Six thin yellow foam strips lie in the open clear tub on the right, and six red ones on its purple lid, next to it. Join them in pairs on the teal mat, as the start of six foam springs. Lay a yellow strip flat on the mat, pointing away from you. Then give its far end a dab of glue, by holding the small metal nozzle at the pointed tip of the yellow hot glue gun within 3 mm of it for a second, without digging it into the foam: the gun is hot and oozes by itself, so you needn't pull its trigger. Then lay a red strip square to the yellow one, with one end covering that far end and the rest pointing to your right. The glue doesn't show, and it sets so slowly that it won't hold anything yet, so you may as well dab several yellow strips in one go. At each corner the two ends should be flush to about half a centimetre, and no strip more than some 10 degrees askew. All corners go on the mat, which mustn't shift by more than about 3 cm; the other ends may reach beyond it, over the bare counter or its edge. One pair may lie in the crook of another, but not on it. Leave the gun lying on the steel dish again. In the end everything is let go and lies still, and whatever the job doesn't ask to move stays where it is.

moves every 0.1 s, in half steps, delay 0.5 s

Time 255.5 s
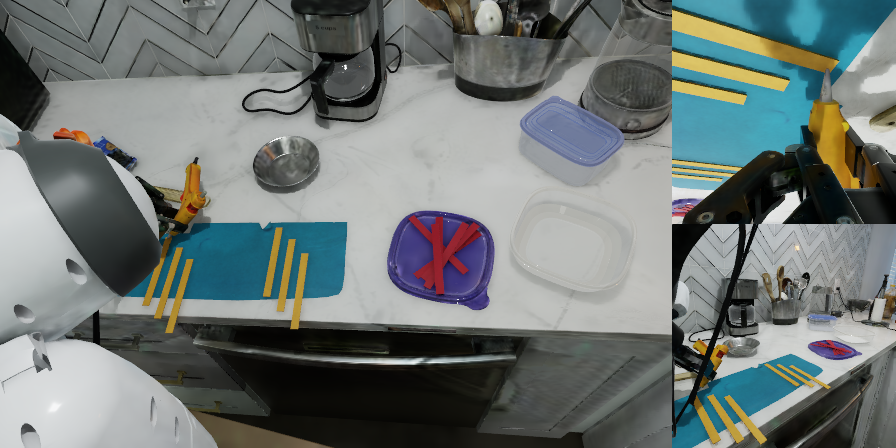C555 R409666368558579518470500596024e440555278

hold
hold
hold
hold
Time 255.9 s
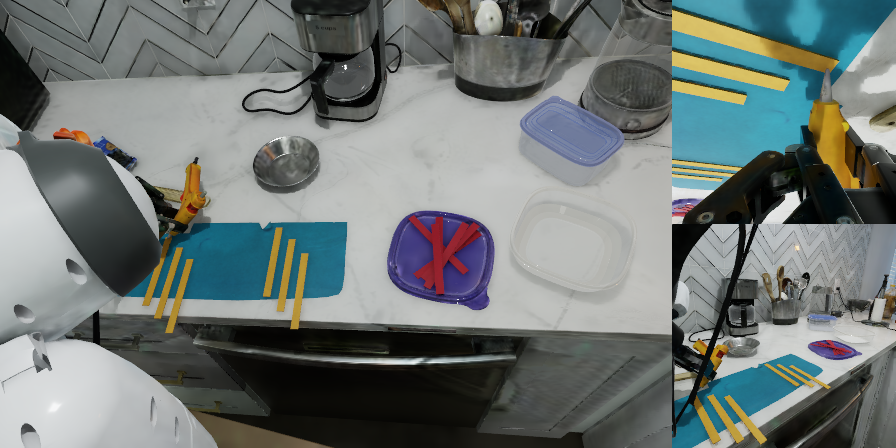C555 R409666368558579518470500596024e440555278

hold
R501488498
R501476498
R528470471
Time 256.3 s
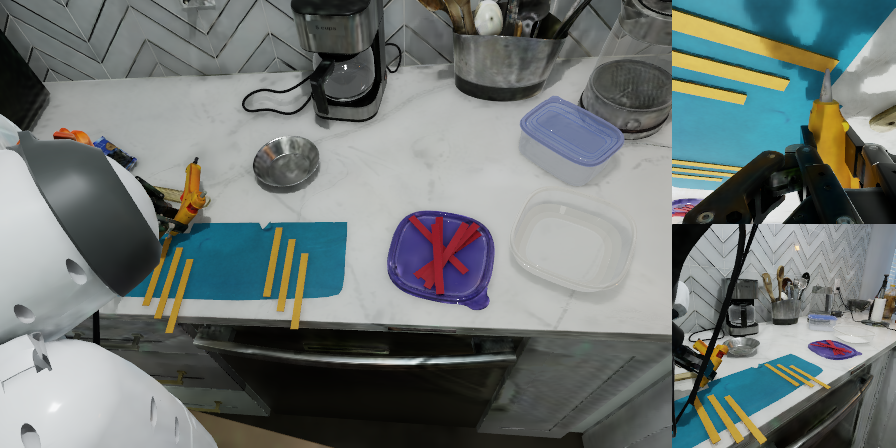C555 R409666368558579518470500596024e440555278

R558464445
R562478439
R559494444
R532512466
R508526488
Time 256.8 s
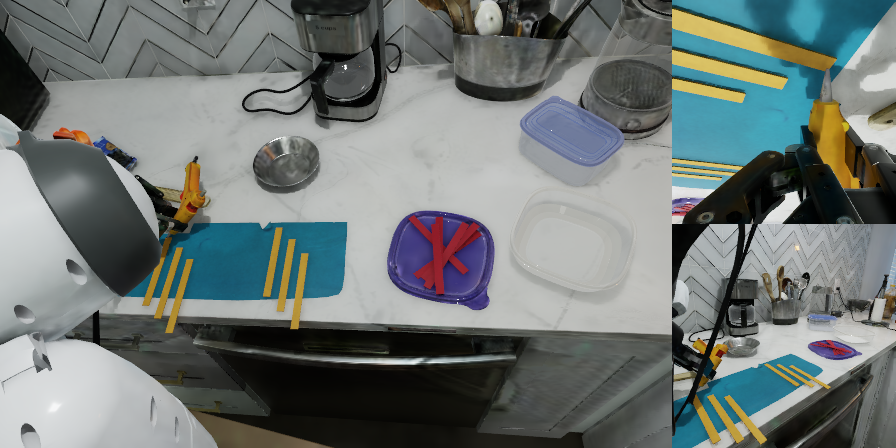C555 R409666369558579518470500596024e440555277

R501526498
R499524502
R499520502
R501516503
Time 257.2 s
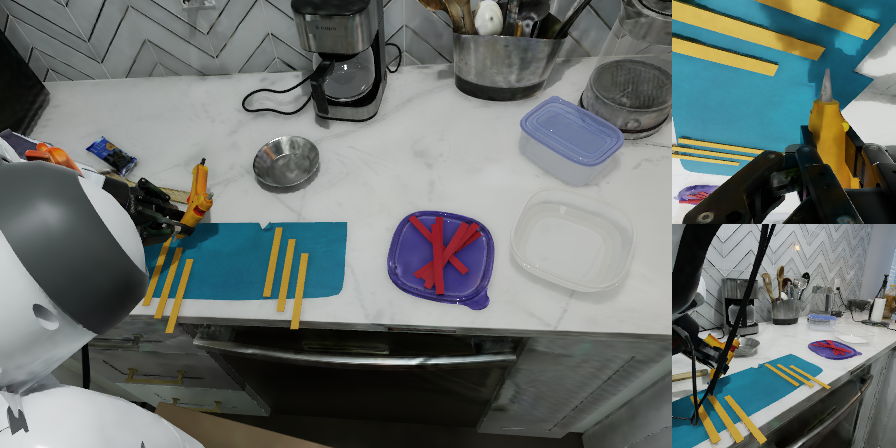C555 R415663363560578517471501596024e440553270

R501514503
R501512503
R504510501
R502508501
